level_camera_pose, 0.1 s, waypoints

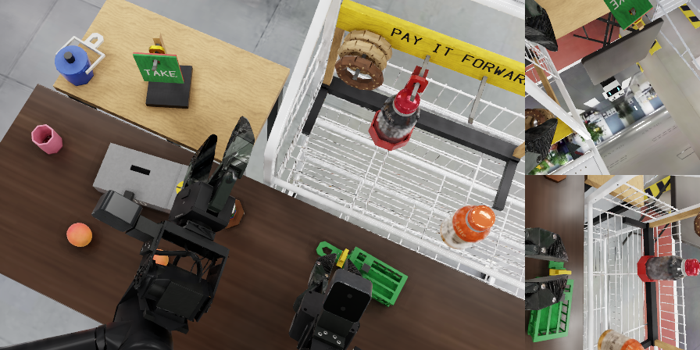R 121 888 128, 26 67 69, 92 4 -39, 19. L -46 764 312, 25 15 96, 54 -84 -1, 85. Camera 985, 0 96 29, 100 0 0
R530722282526567569592504461019 L488691328525515596554416499085

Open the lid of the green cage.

R532720278512554583598508481019 L488691328526514596555416498085
